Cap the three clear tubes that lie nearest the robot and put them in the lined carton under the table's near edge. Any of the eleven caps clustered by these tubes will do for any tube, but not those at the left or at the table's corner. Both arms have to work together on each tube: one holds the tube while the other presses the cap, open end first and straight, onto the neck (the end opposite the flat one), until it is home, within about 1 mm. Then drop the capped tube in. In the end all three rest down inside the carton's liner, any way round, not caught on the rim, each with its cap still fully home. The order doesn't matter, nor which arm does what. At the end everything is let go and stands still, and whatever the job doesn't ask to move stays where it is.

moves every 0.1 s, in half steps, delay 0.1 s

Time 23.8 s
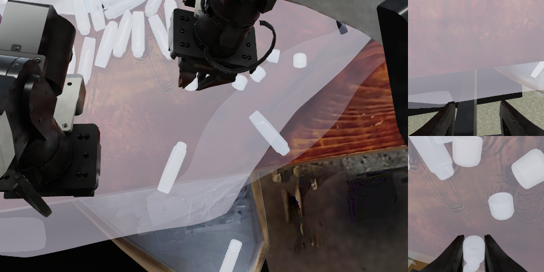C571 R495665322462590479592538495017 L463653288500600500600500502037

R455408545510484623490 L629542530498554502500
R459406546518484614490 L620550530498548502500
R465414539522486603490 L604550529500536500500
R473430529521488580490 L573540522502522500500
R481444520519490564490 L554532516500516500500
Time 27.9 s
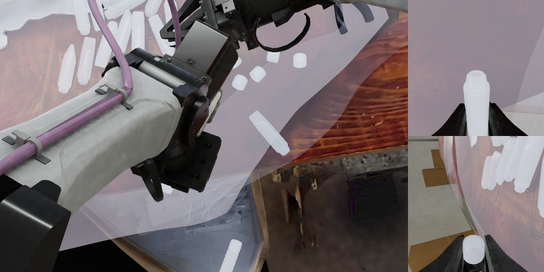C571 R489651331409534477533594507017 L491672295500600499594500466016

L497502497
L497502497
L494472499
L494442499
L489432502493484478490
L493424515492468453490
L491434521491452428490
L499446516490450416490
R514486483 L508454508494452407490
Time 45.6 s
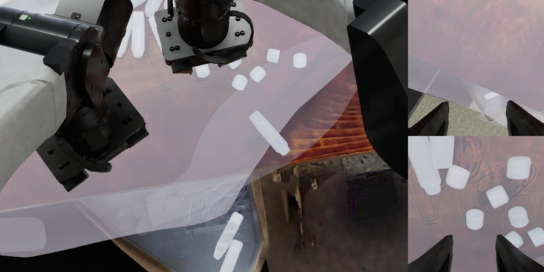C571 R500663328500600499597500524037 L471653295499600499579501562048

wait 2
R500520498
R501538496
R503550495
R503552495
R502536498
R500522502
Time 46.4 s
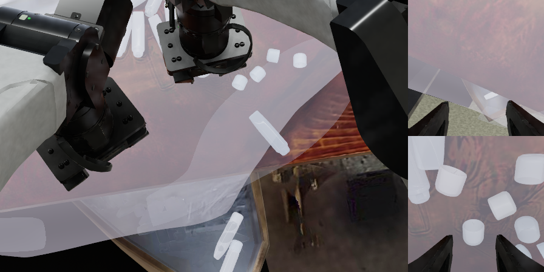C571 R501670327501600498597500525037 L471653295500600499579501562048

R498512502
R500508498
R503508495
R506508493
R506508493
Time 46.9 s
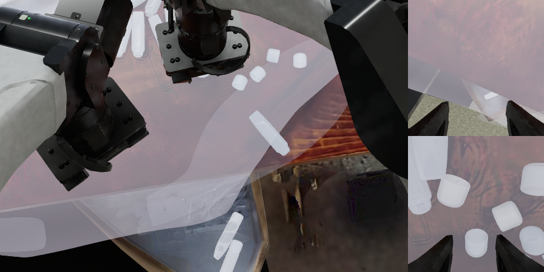C571 R500671328499600499597501525037 L471653295500600499579501562048

R506508493
R505504495
R503504497
R503502497500502498464
R503502497500502498464
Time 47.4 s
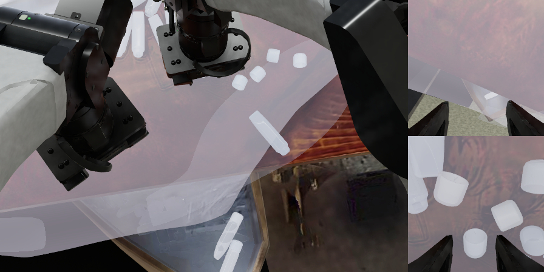C571 R500671328500600499597500525027 L471653295500600499579501562048

R503502497498502500485
R503502497498500500485
R503502497498500500485
R503502497
R503502497
R505472495
R509440496
R535430489495500515490
R554420489495500534490
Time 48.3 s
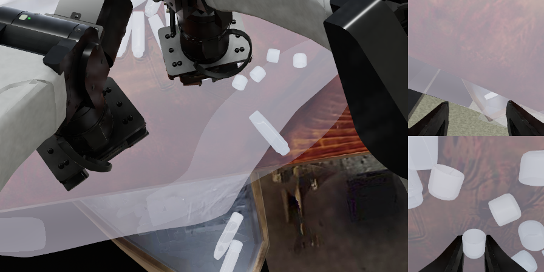C571 R502670325501600495597500524017 L471653295500600499579501562048

R569420493497500551490
R569428505499500559490
R556440506500496564490 L527502506
R549448502502492564490 L555506512
R547446500504490566490 L597510523
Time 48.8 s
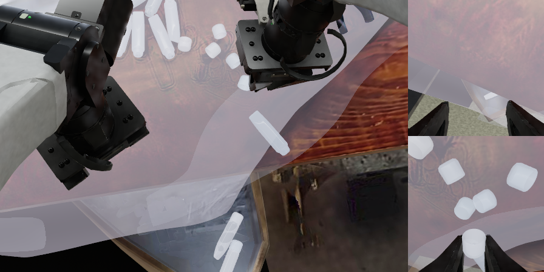C571 R521663320473595486595528514017 L473654296500600499579501561048

R549442501506488567490 L627514528
R549440501506488567490 L640516533502494500500
R554440496506488565490 L640518533502490500500
R556442486504488564490 L639520530502488500500
R560442480502488564490 L635524528500486500500
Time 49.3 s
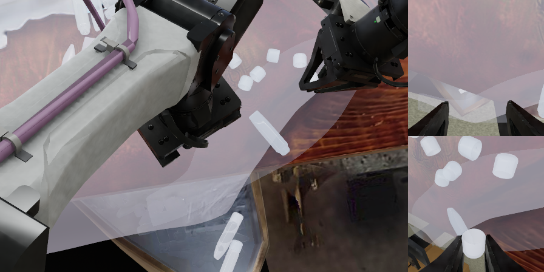C571 R535659319445582484581557510017 L498656302500600499582501558048

R552450479501488560490 L615532519500488502500
R543454481501488553490 L594538512498488502500
R526452491505490542490 L561534501495490503500
R517452498509492535490 L543526499497492503500
R506458501509494524490 L524514495497494503500
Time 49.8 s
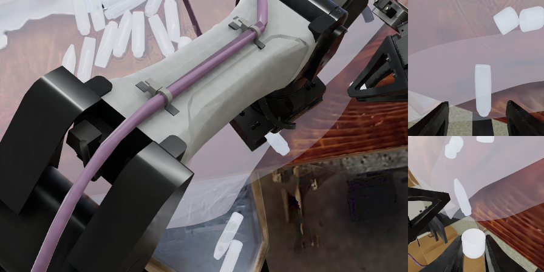C571 R546655315424562479562578508017 L520662308501600501580499560048

R501464504509496516490 L512508490497494503500
R498470510508498512490 L505506487497496503500
R499472512507500508490 L501508486497496503500
R501474515507500508490 L501508486
R501474515507502508490 L501508486
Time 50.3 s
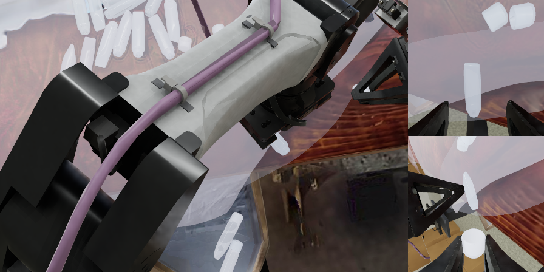C571 R546654313421557478557582511017 L522663309501600501579498562048

R501478513505502505490 L501508488
R501486504 L498508489
R500492500 L495508493
R500496500 L495506495
L495506497
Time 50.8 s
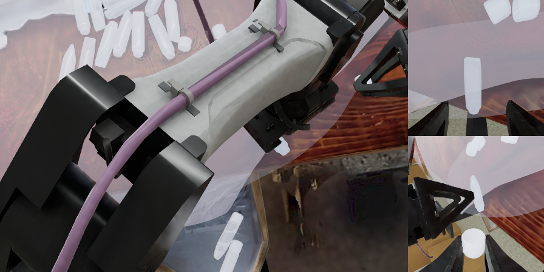C571 R546651315419555479554583512017 L522663308501600500578499562048

L495504497
L496502499
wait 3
L500518502
L500536500
L502546502
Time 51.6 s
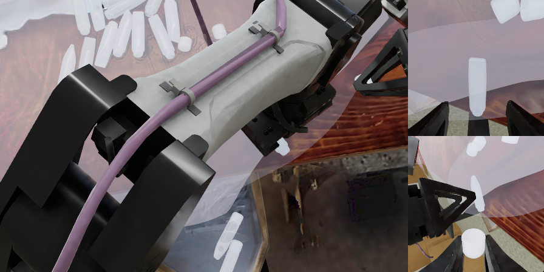C571 R546651315419555479554583512017 L521666307499600499578502563048

L505544505
L510528510
L512514513505500497500
L512504513505500497500
L510504512505500497500
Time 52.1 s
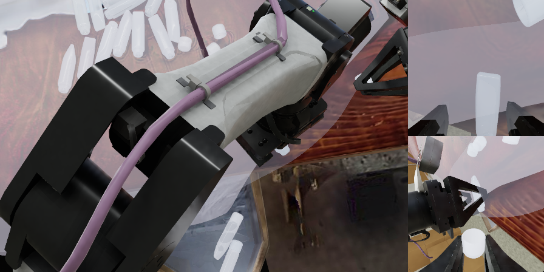C571 R546651315419556480554583512017 L521671306498600497578504563048

L510504512505500497500
L510504512505500497500
L510504512505500497500
L510504512505500497500
L510504510
L508502510
L505502505502500498460
L503502503502500498460
L495502495498500502472
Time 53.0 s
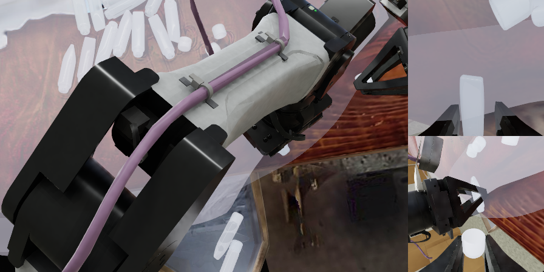C571 R546651315419556480554583512017 L523672308500600500578500562023

L493502492498500502485
L493502492498500502485
L493502492498500502485
L492502492
L492502492
L490472492
L485442493
L441434497500508484490
L399426502502514462490
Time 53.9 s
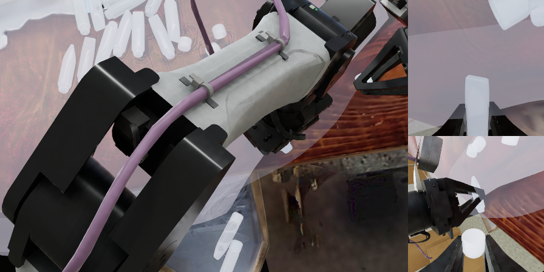C571 R546651315419556480554583512017 L522670308500600500579500562016

R471502492 L361430506506520444490
R444504486 L360434521511524433490
R401506476 L382446525516534426490
R370504476 L394454516519542422490
R355506480503506505490 L428452531534548417490
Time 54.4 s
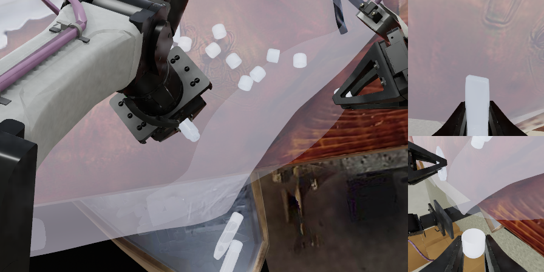C571 R537652309422557477556582512017 L491665310528596499576478561016

R351506490503510507490 L459444546551548415490
R349506498504512509490 L511438570570548415490
R346504501504514509490 L544442581580546415490
R343500505504514509490 L559448550568536433490
R341494508504514511490 L559446519554524448490
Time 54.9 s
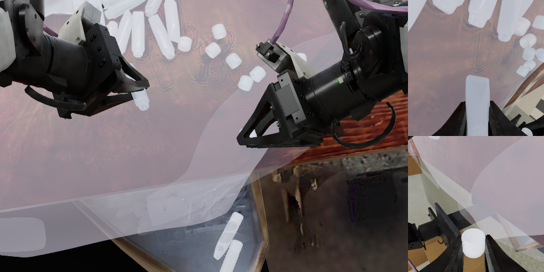C571 R510655299424559473558581513017 L482663321567573512567434535016

R374492534506516510490 L546446496536516467490
R406492555507516508490 L534444493527510477490
R443500563505514505490 L524438501524508483490
R456496560507510506490 L520440502520506484490
R470494543509504506490 L514448501516506485490
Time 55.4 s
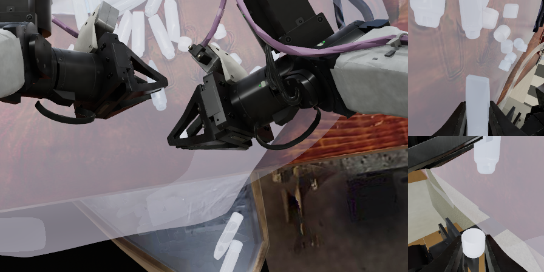C571 R492655300422557477557582509017 L487662321576563517559422522016

R477496530507502504490 L513452497513504487490
R483498523507500504490 L513454497511504488490
R483500521507500504490 L513454497511504488490
R484500519507500504490 L511458498510504490490
R484500519507500504490 L509472498506504493490
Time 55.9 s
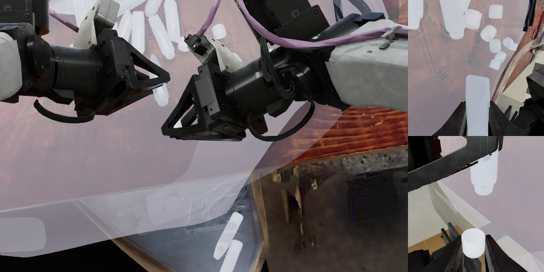C571 R490655303421557478557582509017 L488659321578559519557419517016

R486498517507500504490 L505490497
R489496512505500503490 L501500496
R492496507 L501502496
R496500501
hold
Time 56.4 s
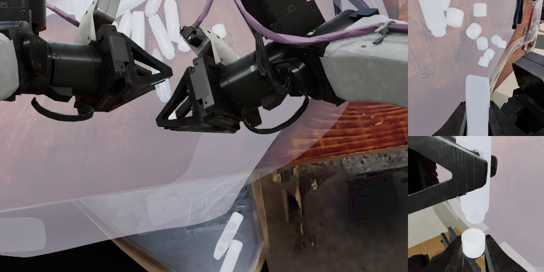C571 R489655305420557480555582511017 L489656321580557519554418516016

hold
hold
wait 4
R503500505
R504498511
R502498517
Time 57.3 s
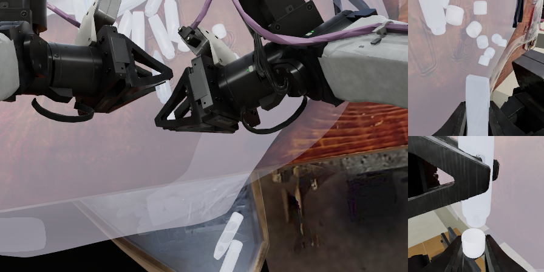C571 R488655305420557480555582511017 L489656321580557519555418515016

R502498519
R501498523
R498496526
R496494536
R494492544505498503490
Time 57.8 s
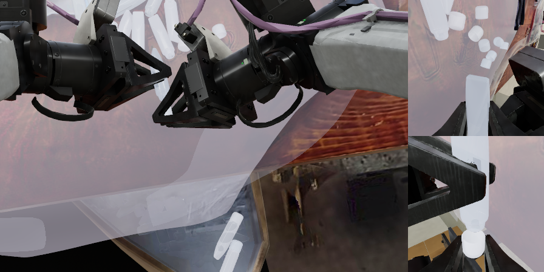C571 R487656307421557478557582509017 L488656322579558520556419514016

R495492540507500504490 L503498495497500495490
R499492534511500505490 L506498489493502492490
R499492524513500505490 L511498486493502492490
R500494518511500505490 L508498490495502495490
R500494518509500504490 L508498490495502495490
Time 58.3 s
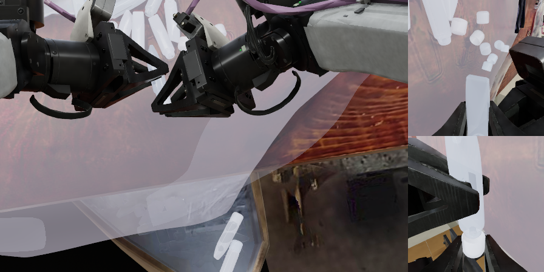C571 R487656310421557477557582508017 L487656323578558521557419513016

R500494518509500504490 L508498490495502495490
R499494516509500504490 L508498492497502495490
R499494516507502504490 L507500495
R499494514505502503490 L505500495
R497496514 L505500497
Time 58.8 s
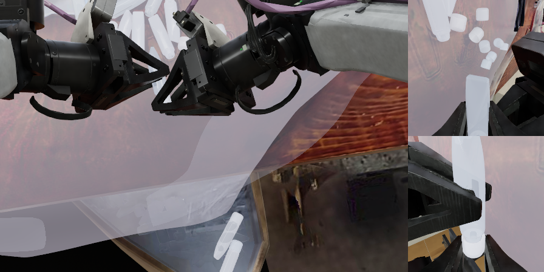C571 R487655311420556478555583511017 L488656322579558520556418515016

R500496502 L505502497
R502498490 L503502497
R504498482 L503502497
R505498477 L503502497
R505498479
